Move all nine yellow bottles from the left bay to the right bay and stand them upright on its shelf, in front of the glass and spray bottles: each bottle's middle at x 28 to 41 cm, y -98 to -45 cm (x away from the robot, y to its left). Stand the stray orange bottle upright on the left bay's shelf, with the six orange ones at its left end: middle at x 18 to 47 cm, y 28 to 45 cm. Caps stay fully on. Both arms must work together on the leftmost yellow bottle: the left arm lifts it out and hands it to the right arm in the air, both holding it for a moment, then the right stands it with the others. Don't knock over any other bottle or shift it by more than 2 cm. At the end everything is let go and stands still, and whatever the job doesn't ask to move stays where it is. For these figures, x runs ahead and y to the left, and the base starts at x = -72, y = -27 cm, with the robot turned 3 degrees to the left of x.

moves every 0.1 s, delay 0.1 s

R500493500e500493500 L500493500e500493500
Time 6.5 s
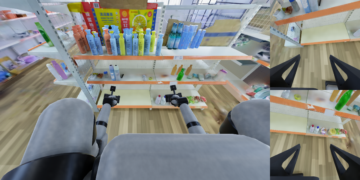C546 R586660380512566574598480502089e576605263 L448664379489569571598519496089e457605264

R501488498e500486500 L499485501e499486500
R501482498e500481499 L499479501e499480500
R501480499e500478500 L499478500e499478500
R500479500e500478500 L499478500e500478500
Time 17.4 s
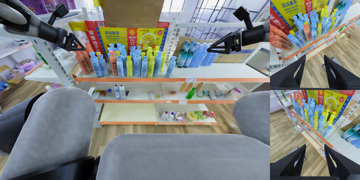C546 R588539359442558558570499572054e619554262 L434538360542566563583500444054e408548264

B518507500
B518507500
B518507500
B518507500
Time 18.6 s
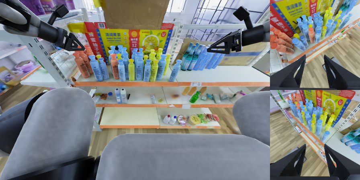C546 R591540358442558557570499572054e623555261 L437539359542566563583500444054e412550263

B518507500
B518507500
B518507500
B518507500
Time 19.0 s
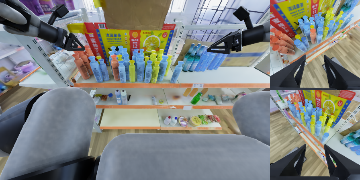C546 R590542358443558558571499571054e620557261 L437542361543566562582500443054e410552265

B518507501
B518507501
B518507500
B518507500
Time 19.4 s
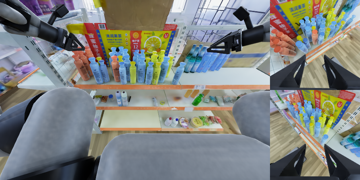C546 R588541361442558557569499572054e621556264 L435540360541566563584500445054e410550264

B518507500
B518507500
B518508500
B519508500
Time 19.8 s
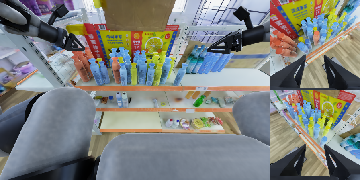C546 R594539358442558558570499572054e625555261 L441539359542566563583500444054e415549263

B519508500
B519507500
B518507500
B518507500
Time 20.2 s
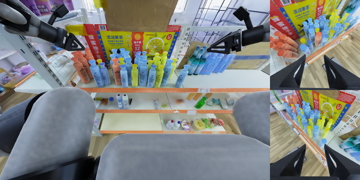C546 R588541359442558558570499571054e619556261 L435540360542566562583500444054e408550264

B518507500
B518507500
B518507500
B518507500
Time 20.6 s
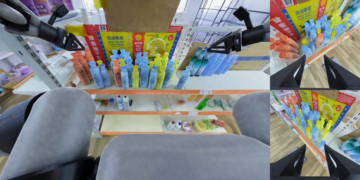C546 R590540359442558557570499572054e622555262 L437540360542566563583500444054e411550264

B518507500
B518507500
B518507500
B519507500
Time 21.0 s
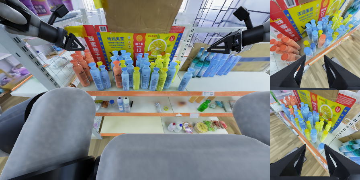C546 R586541359442558557569499572054e618556262 L433541359541566563583500445054e407551263

B519507500
B519507500
B518507500
B518507500
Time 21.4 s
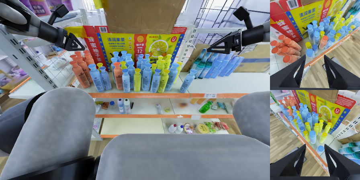C546 R588539358442558557569499572054e620554261 L435539358541566563583500445054e410549262

B518507500
B518507500
B518507500
B518507500
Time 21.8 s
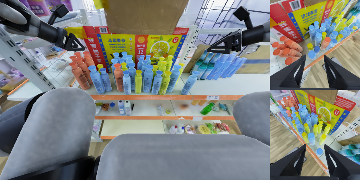C546 R589542354443558558570499571054e620558257 L436542356542566562583500444054e409552260

B518507500
B518507500
B518507500
B518507500
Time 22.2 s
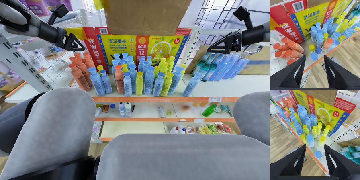C546 R589539357443558558571499571054e620555260 L436539359542566562582500443054e409549264

B518507501
B518507500
B518507500
B518507500
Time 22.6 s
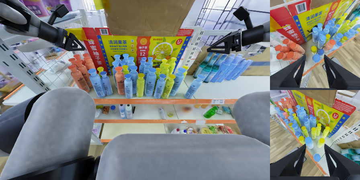C547 R588544352443558559571499570054e618560255 L435544355543566562582500443054e407554260

B519507500
B514506500
B509504500
B505503500
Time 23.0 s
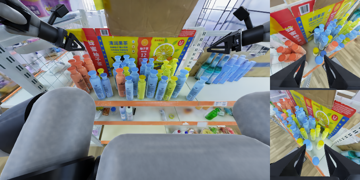C547 R588540356443558558570499571054e620555258 L435539357542566562583500444054e409549261

hold
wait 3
L502503503500501500500
L505507506499502500500
L512514505496507503500
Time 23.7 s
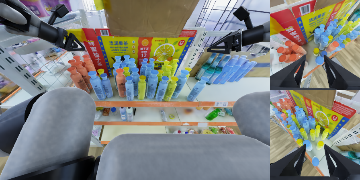C546 R588539355441558557569499573054e621554258 L435540353541566562583500445054e410548257

L518516503494511505500
L528518496491517509500
L535521491490521511500e496452495
L539523485490521513500e498450495
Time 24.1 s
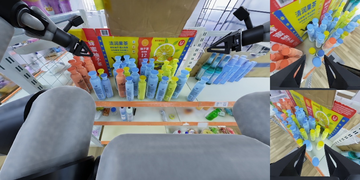C546 R588539355441558557569499573054e621554258 L444548354547575547572499430054e409541257

L540524481491520514500
L534519485495516512513
L528512489498513509513
L521506497501508505508
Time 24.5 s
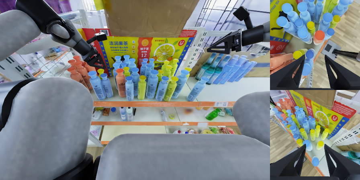C546 R588539355441558557569499573055e621554258 L459559347543587524552498415062e410528258

L518508499500505502500
L511506502
L508504501
L504499501e501495501
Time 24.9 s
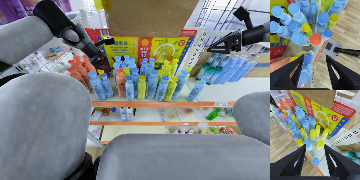C546 R588539355441558557569499573055e621554258 L464562347542588522547500412066e411529261

Le501494500
hold
L499499501
hold
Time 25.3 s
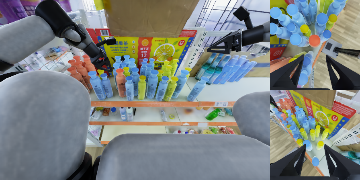C546 R588539355441558557569499573055e621554258 L466563347542588521546499411066e411529261

hold
hold
hold
L503502502
L506505504
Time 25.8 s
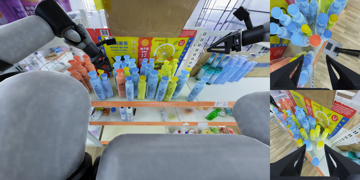C546 R588539355441558557569499573055e621554258 L466563347542588522546500411066e411529262

L515513508
L520518512
L525520512
L523517513e511511520
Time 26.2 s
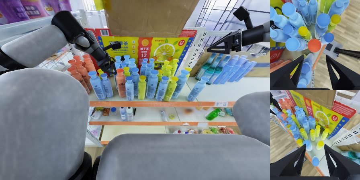C546 R588539355441558557569499573055e621554258 L471569350542588521546499411066e413534266

L517511511e509504514
L512506508
L508502506
L506504504
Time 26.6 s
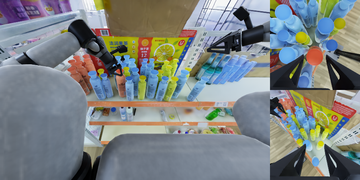C546 R588539355441558557569499573055e621554258 L477574353542588522546500411066e416537271

L502503503500500501460
L500500502500500501460
L500499501500500500460
L500499501500500500460
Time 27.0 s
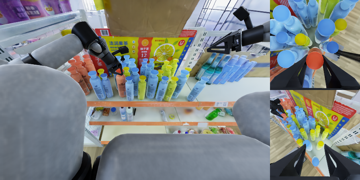C546 R588539355441558557569499573055e621554258 L479575354542588522546500411043e417538273

L500499500500500500460
L500499500500500500460
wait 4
L500493500
L500487500
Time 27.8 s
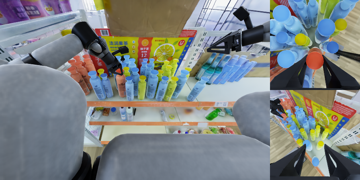C546 R588539355441558557569499573055e621554258 L478575354542588521546500411043e417537273

L500472500
L500457501
L498442500
L495436498503499500490e503457493
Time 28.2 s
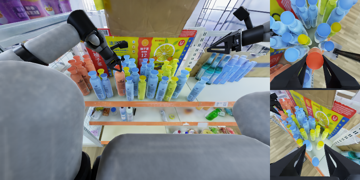C546 R588539355441558557569499573055e621554258 L478564353542589520546498411043e417530272

L490431495503498499490e502454487
L485429494503497499490
L478428495503495498490
L473427497504493497490
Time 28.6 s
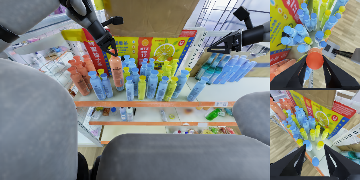C546 R588539355441558557569499573055e621554258 L473540351544587522549497413043e418516268

L465435503505490497490
L460444509506489497490
L451460515504487498490
L445470519503486498490e507481491
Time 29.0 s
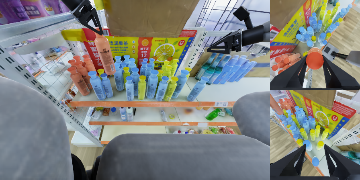C546 R588539355441558557569499573055e621554258 L460522353544585530559498420043e420507264

L441485521502485500490e506486494
L444494519502486501490
L453507515501489503490
L463520510499491502490
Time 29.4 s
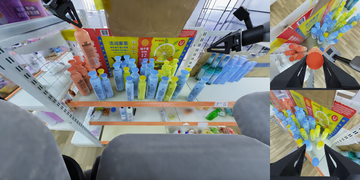C546 R588539355441558557569499573055e621554258 L436519360536585539575499434043e421504262

L473535506497493502490
L479543503497494503490
L486555498498495502490
L494562497499497502490
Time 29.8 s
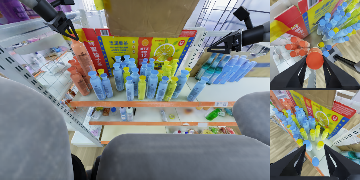C546 R588539355441558557569499573055e621554258 L426535363529587539581499441043e419509263

L496566497
L495565498
L496550499501499500490
L497538500
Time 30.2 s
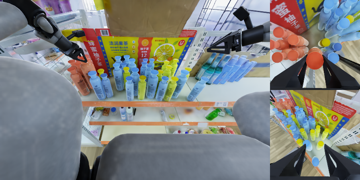C546 R588539355441558557569499573055e621554258 L426563361528589537582498443043e414517260

L498522501
L499514501
L500505501
L500501502
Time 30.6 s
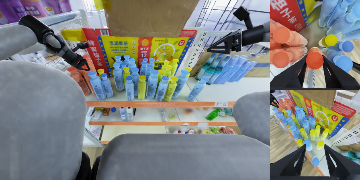C546 R588539355441558557569499573055e621554258 L425574361528589537582498443043e413520259

L500499502
L500500502
hold
hold
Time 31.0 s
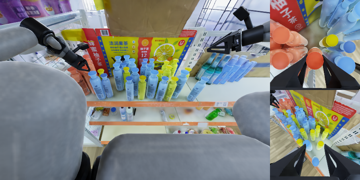C546 R588539355441558557569499573055e621554258 L425575361527588538582499443043e413521259

L500498501
L500498501
hold
hold
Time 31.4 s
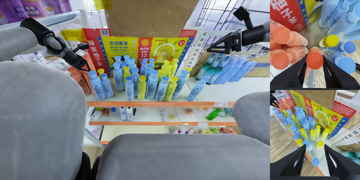C546 R588539355441558557569499573055e621554258 L425575361527588538582499443043e413521259

L500499500500499501520
L500499500500499501520
L500499500500500500518
L501499499499500499505
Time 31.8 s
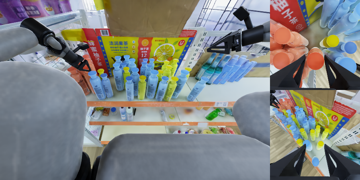C546 R588539355441558557569499573055e621554258 L425575362526588539583501443060e413521259

hold
hold
hold
L501493502
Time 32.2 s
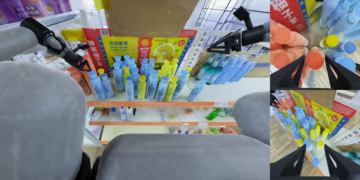C546 R588539355441558557569499573055e621554258 L425575362527588539582500443060e413521259

L502487504
L507475509499500502500
L510467512498500503500
L522472510495502505500
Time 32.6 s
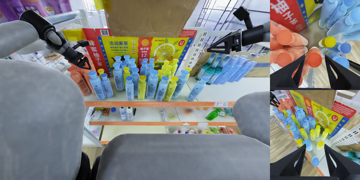C546 R588539355441558557569499573055e621554258 L427568363525590535583499444060e415520263

L529483504491504508500
L534499496488509509500
L533505494488512510500
L522507495491510508492
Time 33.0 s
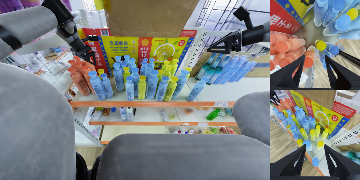C546 R588539355441558557569499573055e621554258 L437566362518596521578499437060e420517271

L514505499495508506492
L506504501498504503494
L502506500
L500504501
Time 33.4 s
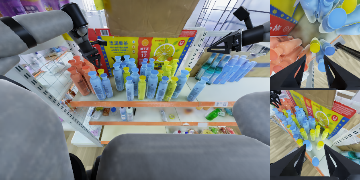C546 R588539355441558557569499573055e621554258 L442568361513598513572499431052e424515274

L500502501
L500502501
hold
L499502501
L499501501
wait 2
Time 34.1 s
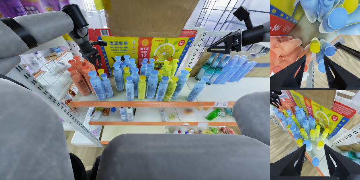C546 R588539355441558557569499573055e621554258 L442569361513598512573499431052e424516274

hold
L501505502500501501500
L502510503
L504520504
L505527505
L506525504
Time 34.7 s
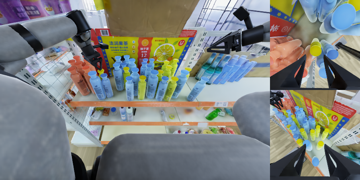C546 R588539355441558557569499573055e621554258 L442576363511599513572501431052e424519276

L507519503
L505509502
L503504502
L502501501501500499460
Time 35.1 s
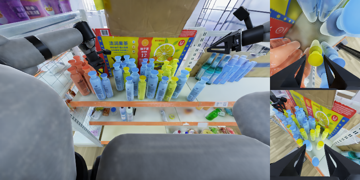C546 R588539355441558557569499573055e621554258 L444582364511599512572501431052e424523278

L501499500500500499460
L501499499500500499461e501494499
L501498499500500500463
L501499499499500500463
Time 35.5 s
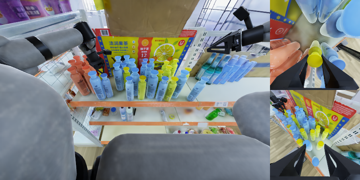C546 R588539355441558557569499573055e621554258 L445582364512598513572501431038e424523278

L500498500500500500463
hold
hold
hold
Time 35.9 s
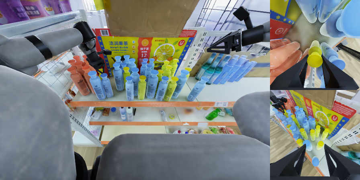C546 R588539355441558557569499573055e621554258 L445582364512598513572501431038e424522278

hold
R500500500500500500535 L500494499
R500500500500500500535 L500488499
R500499500500500500523 L500470500501500499490
R499499500499500500505 L498454502
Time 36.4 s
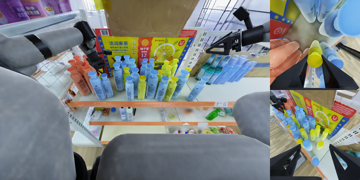C546 R588539355441558557569499573087e621554258 L445581363512599511571499430038e425521278

R500499500 L493436504505500497490
L490428503507501496490
L489422499510502493490
L490418497512502492490
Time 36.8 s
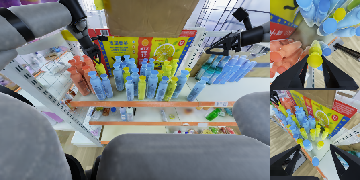C546 R588540355441558556569499573089e621554258 L444560363518597515570497429038e425511273

R494499499501499501500 L499427490510502493490
R489499498502497502500 L511439486507504494490
R474499497503493505500e498506500 L526452482503505497490
R462499497505490506500e496509503 L535458481502506499490
